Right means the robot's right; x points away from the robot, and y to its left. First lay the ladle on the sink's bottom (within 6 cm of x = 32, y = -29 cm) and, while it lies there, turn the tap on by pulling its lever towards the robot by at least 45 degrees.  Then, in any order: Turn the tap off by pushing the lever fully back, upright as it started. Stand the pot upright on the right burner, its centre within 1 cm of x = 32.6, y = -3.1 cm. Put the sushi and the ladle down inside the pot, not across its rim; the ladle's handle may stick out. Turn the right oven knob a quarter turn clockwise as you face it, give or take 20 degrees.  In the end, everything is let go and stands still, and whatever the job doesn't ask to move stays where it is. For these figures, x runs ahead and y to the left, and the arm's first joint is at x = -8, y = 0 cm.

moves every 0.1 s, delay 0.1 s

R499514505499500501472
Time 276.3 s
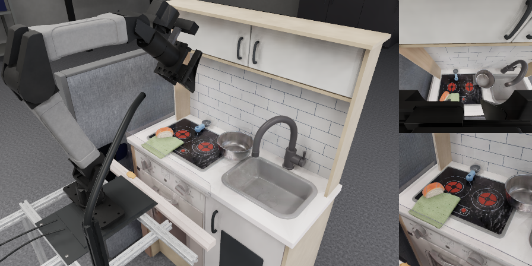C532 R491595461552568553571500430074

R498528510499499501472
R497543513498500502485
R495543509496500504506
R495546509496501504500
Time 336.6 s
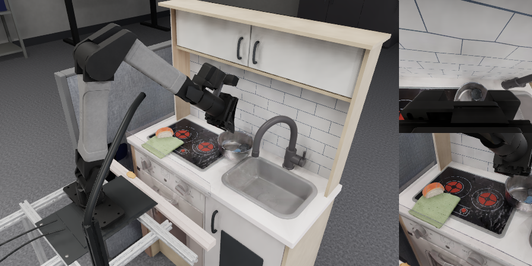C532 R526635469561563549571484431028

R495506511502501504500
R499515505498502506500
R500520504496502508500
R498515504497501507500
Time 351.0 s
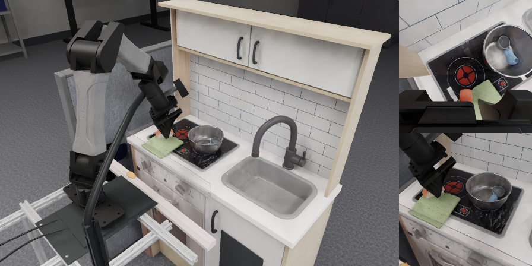C532 R472650484543589511528498404060

hold
hold
hold
hold
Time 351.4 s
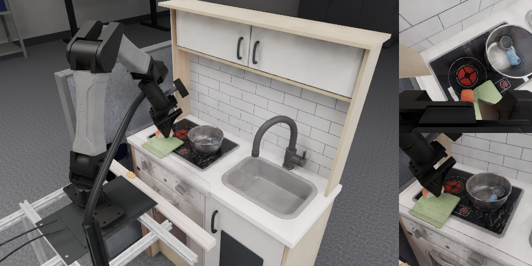C532 R472650485543589512529499404060

R500499499500500500460
R499499499500500500460
R499499499500500500460
R500499499500500500474
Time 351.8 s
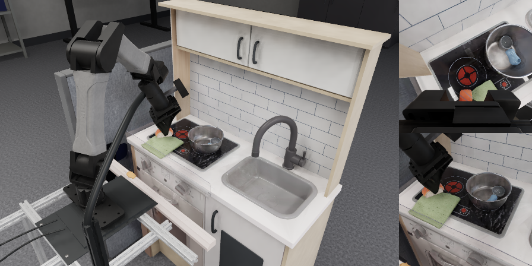C532 R472650485543589512529499404026

R500499499500500500475
R500499499500500500476
R499499499500500500476
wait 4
R502477499
R504455499
R508443498500497500490
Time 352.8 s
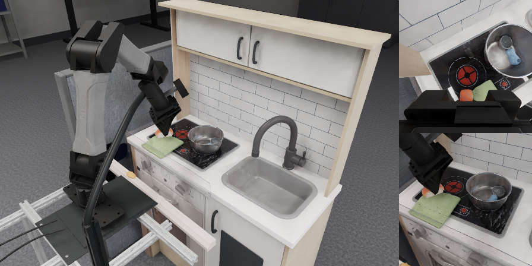C532 R472649484543590511529498404025

R514435502503494498490
R519449498504487496490
R520467491502481496490
R522480488501476496490
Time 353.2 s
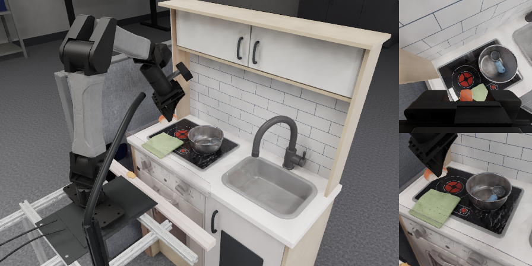C532 R477634484544588517534501406025

R523487490501473495490
R524488494503471494490
R525485500506470492490
R530485499509472494490
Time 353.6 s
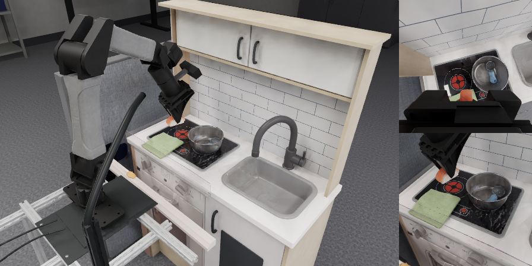C532 R484632477540588524554499416025

R533487498509476495490
R526489501508482496490
R521492501508486498490
R516494501507490500490
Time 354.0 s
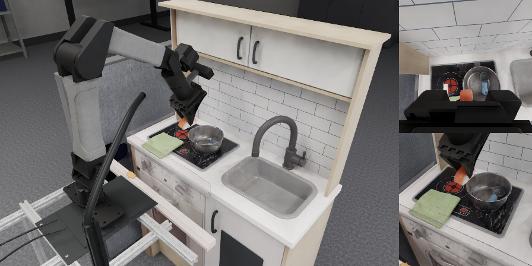C532 R493632473536586535567502426025

R515495501507493502490
R515496500506495502490
R514497501505496501490
R512498504504496501490
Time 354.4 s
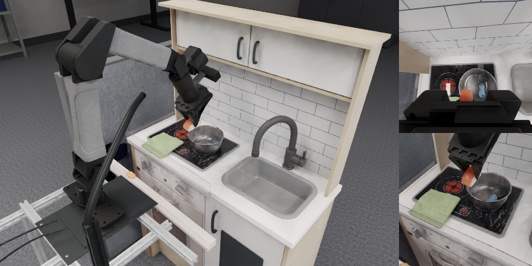C532 R497632471531586541571508430025

R511499505504497501490
R512499505503497501490
R513500504503498501490
R514499505503498500490
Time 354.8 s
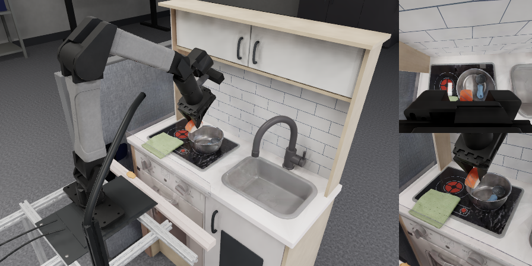C532 R498632469528586543572511431025

R512497506503498499490
R510495509503498499490
R509495510502499498490
R509495510
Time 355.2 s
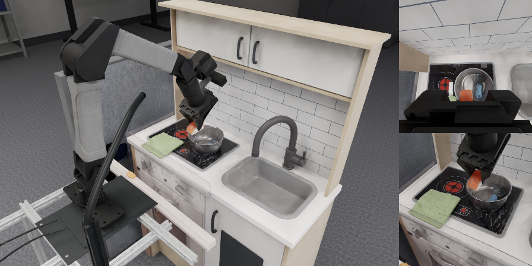C532 R499633468526586544572513432025

R510495509
R510495509
R509494508
R506494506
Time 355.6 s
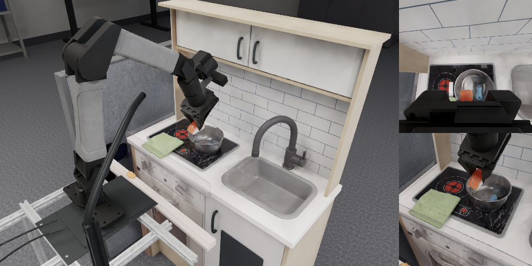C532 R500633469526586544572513432025

R504496504
R502499502
hold
hold
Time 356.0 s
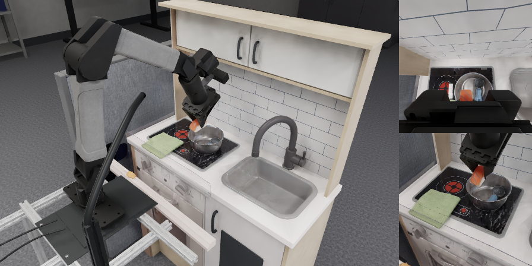C532 R502632470528585546573513432025

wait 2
R505511503501500500490
R510521507502500499490
R508521506
R504523504500500501490
R500524500498500503490
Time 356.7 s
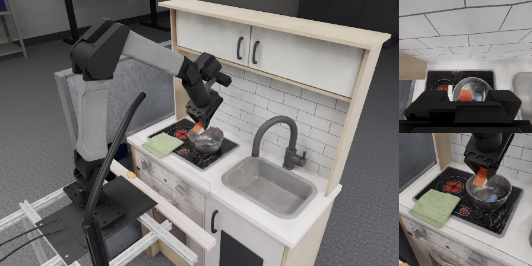C532 R505636473529583547573512433025

R497522498497500504490
R495523496496500505490
R496519496496500504490
R496517497497500504490
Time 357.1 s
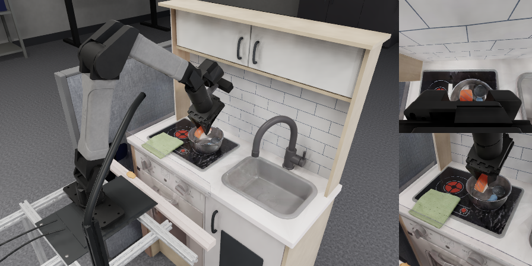C532 R505641473527585545573513432025

R497513497498500503490
R498510498498500502490
R499508499
R499510499498500502490
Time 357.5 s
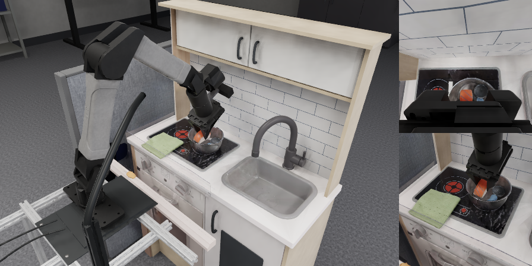C532 R505645473525587543572513432025

R499511499497500502490
R499511499497500502490
R499507498
R499503498
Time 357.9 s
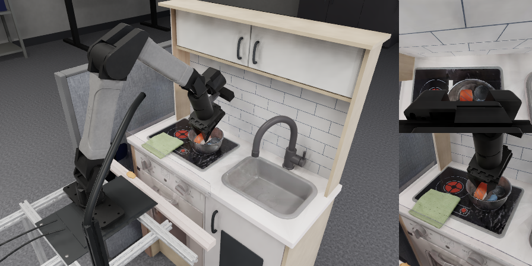C532 R505648473523588541572513432025

R500501498
R500501498
R499502497
R499502497
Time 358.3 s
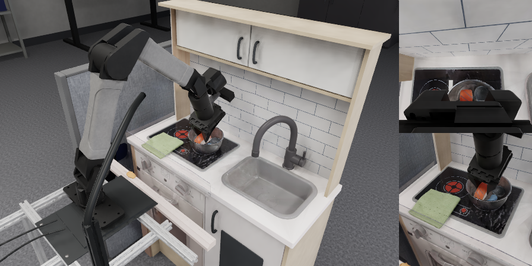C532 R505648473523588541572513432025

R499502497
R499502497
R499502497
R499502497
R498502497
R498501497
R498501498
R498501498
R498501498
R498501497
R498501498
R498501498
R498501498
R498501498
R498501499
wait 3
R500501499500500501514
R500501499500500501513
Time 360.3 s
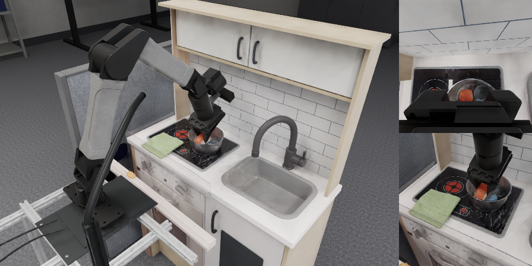C532 R505648473523589541572513432025

R499500500500500500512
R499500501
hold
hold
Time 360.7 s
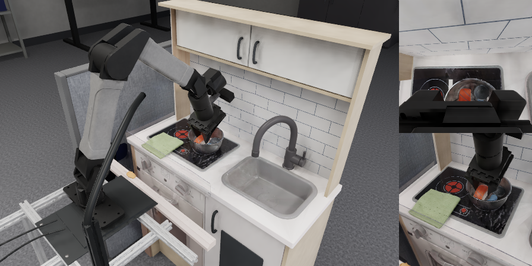C532 R505649473522589540572513432036

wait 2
R501481501505500496500
R502462502509500492500
R497447494513500487500
R494436488517500481500
R492449478515500480500
R494467472512501481500
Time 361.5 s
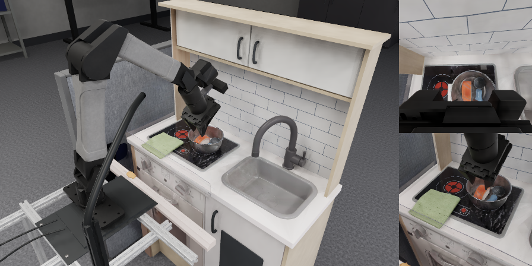C532 R501637468530583547573512432036

R495483468508501483500
R498489477505501487500
R500488476506500487500
R502486475508499487500
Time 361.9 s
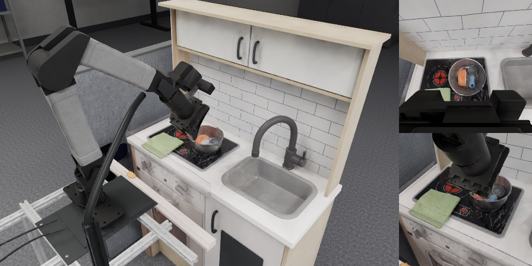C532 R496635457539577550573507432036

R498488466509499487500
R498489477508497490500
R496490480510494493500
R496493479512492495500
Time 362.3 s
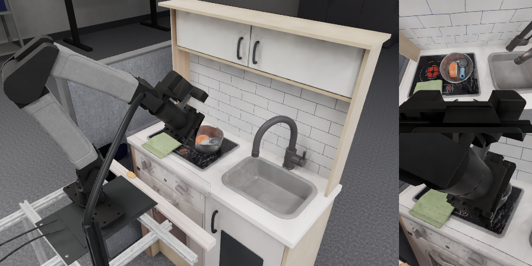C532 R494634444547572551570504429036

R492496470513492496500
R492495480511492496500
R488498483512489497500
R484502481512488498500
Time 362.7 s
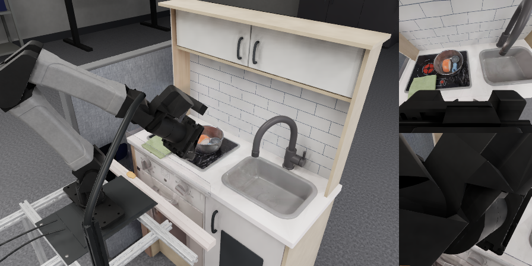C532 R494635433550566556569509428036

R481507475512489500500
R481519484510489500500
R482528498508488499500
R486524507506489499500
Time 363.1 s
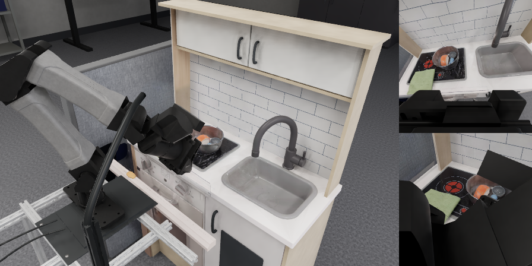C532 R491639422547562563570516431036

R495524511505492496500
R508520511504495491500
R511519510503497490500
R511516510503497491500
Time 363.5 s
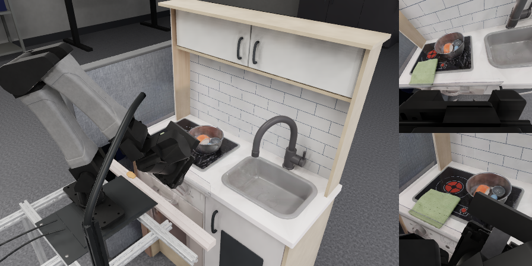C532 R486651424540563567573523435036

R516510511502498490500
R518508510502499490500
R515505508502499491500
R515503506502500492500
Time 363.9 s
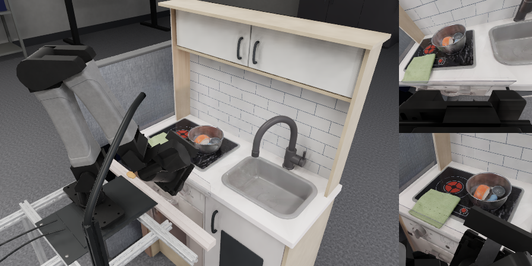C532 R486658426539562568575522438036

R514501505502501492500
R512502505501500493500
R510503505501500494500
R510503505501500495500
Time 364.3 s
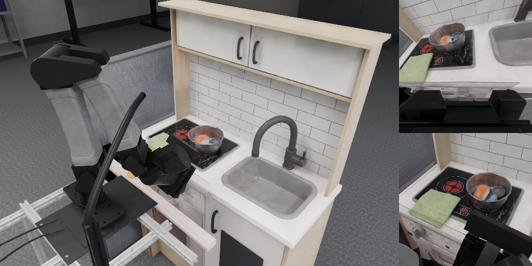C532 R487661427540560569576520438036

R510503504501501495500
R509501504501501495500
R508498503501501495500
R508496502501501495500
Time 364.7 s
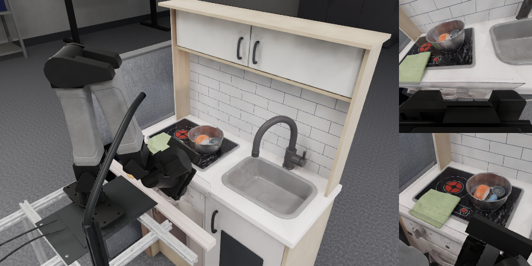C532 R488663428541560569576520438036

R507496502501501496500
R506496502500501497500
R504497502
R503498502
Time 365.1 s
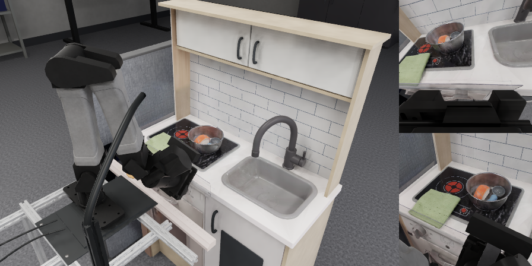C532 R489663428542559569576519438036

R503498501
R502498500
R502498500
hold
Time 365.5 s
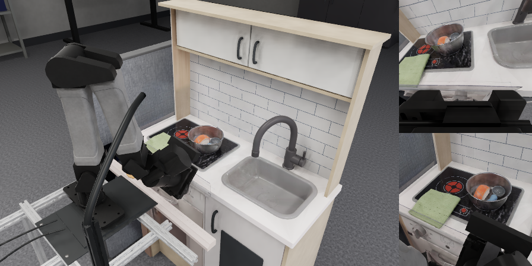C532 R489662428543558569576518437036

hold
R503505504500499500463
R506511508500499500463
R505516507500500500477
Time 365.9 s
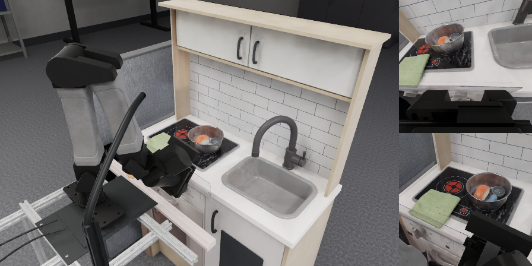C532 R489663429543558569576518438012

R505516504
R508511501501501496500
R507509500501501496500
R505508501501500497500
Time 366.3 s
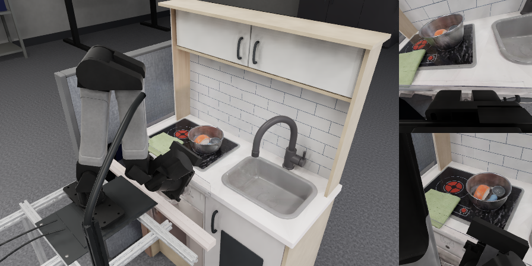C532 R489669430542559569576519438000

R504507502
R503505503
R502504504
R501503505
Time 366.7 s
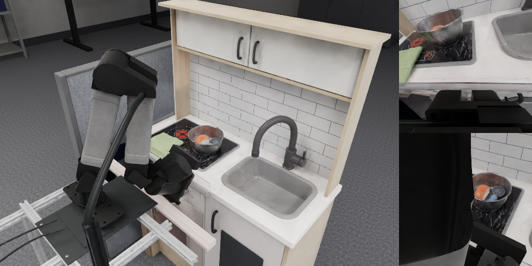C532 R489671430542559569575519437000

R499503506
R497502507
R495501508
R496501507
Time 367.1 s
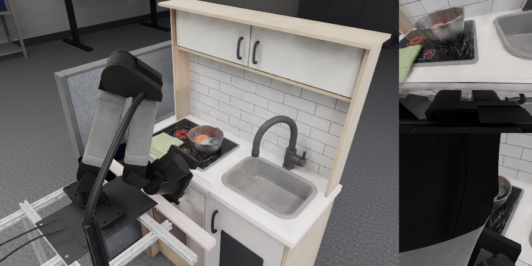C532 R489672431544559568576517437000

R497500506
R498500505
R497500504
R497501504
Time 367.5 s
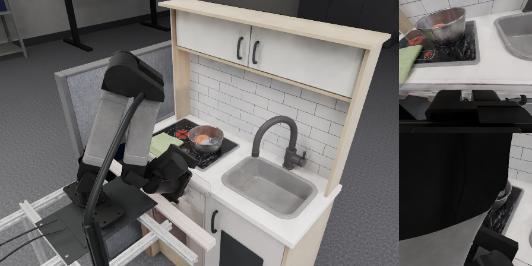C532 R489672432545559568575516436000

R497501504
R497501504
R497500503
R497499503
